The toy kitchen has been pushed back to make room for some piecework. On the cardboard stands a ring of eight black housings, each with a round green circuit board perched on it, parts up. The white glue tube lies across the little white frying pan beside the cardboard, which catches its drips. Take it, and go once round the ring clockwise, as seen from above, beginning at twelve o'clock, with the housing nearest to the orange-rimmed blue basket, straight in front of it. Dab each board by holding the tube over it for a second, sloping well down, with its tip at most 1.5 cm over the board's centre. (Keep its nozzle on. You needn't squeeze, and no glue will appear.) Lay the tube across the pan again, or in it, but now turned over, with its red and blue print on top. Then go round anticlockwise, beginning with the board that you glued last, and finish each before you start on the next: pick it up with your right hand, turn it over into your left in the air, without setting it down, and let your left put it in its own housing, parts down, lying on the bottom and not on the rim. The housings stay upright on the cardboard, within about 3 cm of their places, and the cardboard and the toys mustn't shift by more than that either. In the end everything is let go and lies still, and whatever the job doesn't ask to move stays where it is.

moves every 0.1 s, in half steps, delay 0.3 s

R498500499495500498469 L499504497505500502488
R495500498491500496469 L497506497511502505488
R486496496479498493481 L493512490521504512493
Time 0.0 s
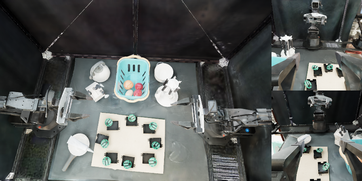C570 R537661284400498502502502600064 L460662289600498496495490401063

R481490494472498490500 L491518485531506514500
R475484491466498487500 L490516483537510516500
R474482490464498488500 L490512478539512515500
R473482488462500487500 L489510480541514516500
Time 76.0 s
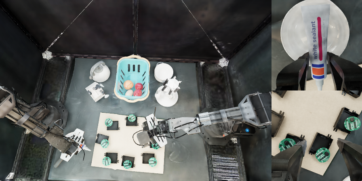C570 R516714270458591496457484589056 L428733256491599506541498591029

L493488501
L493494501
L492500503
L491502505
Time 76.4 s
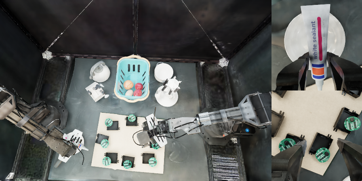C570 R516714270458591496457484589056 L425731257485598513543495590029

L497500503
L500504500
L500508500
L501508498
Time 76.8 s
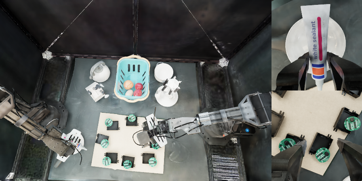C570 R516714270458591496457484589056 L423732257485598513544495590029

L503508499
L502508501
L504504502
hold
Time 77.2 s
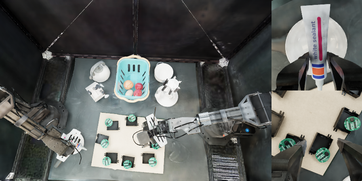C570 R516714270458591496457484589056 L423733257486598513544495590029

hold
hold
hold
L504500500
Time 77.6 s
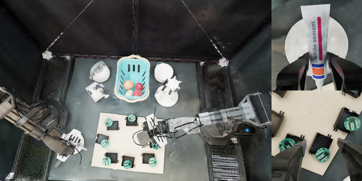C570 R516714270458591496457484589056 L423734257486598512544495590028

L507500499
L511500494
L515500491
L517498490
L519498491
L521498487
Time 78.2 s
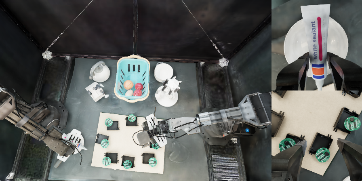C570 R516714270458591496457484589056 L423734257485598513544494590028

L520498489
L519498491498502499490
L517496490
L516496494
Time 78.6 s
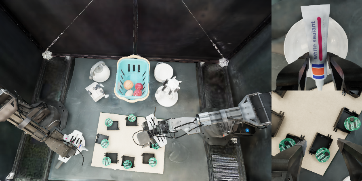C570 R516714270458591496457484589056 L425734256485598514543494590029

L511498494
L511496494
L511496496
L511496496
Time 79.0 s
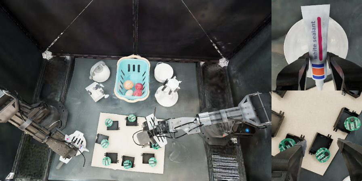C570 R516714270458591496457484589056 L426734256485598514544494590029

L509496495
L506498496
hold
hold
hold
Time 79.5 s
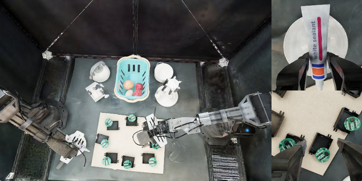C570 R516714270458591496457484589056 L427734255485598513544495590029

hold
L500500500500500500523
L500500500500500500523
L500500500500500500516
hold
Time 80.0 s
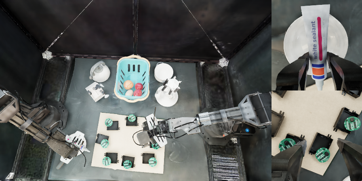C570 R516714270458591496457484589056 L427734255486598513544495590031

hold
hold
hold
L501488498
